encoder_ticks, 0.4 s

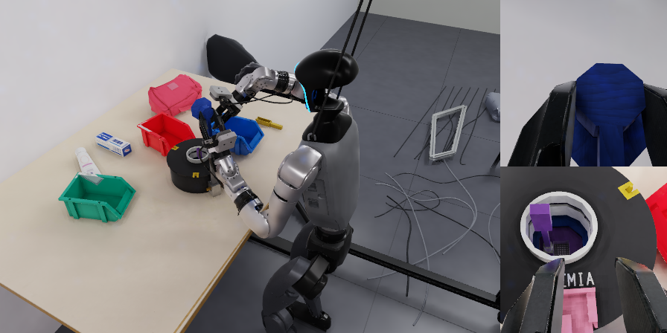R joints -86 -53 47 7 62 57 27, 373 -27 168, 42 65 -64, 86 -50 6, 26. L joints -26 15 -12 -13 -23 -28 -4, 306 81 287, 57 -29 77, -44 -90 -1, 32. Camera -285 827 881, 40 -66 -64, -85 -52 0
1074,1449,2587,2128,2752,2695,2360,26,1755,2215,1909,1904,1785,1726,2003,32

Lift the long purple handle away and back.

1047,1362,2563,2125,2753,2681,2426,27,1736,2278,1906,1782,1756,1974,2085,0
